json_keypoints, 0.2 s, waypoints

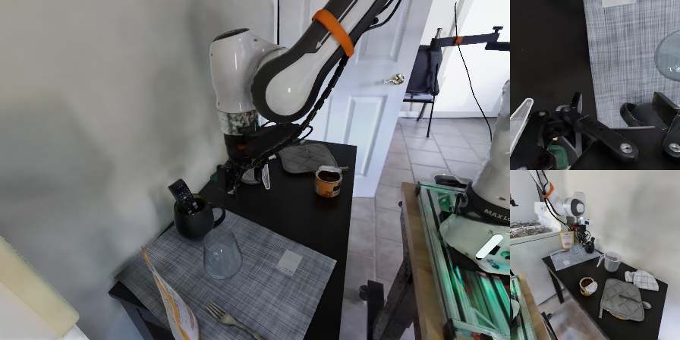R 534 135 150, -2 -2 -100, 31 95 -2, 81. Camera 315 571 530, 34 -76 -55, -92 -38 -4
{"arm": {"points": [536.5, 136.7, 270.1, 518.0, 86.6, 151.4, 549.2, 182.6, 148.9]}}

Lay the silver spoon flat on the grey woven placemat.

{"arm": {"points": [522.5, 86.4, 275.2, 509.6, 58.5, 155.3, 533.6, 115.0, 155.2]}}
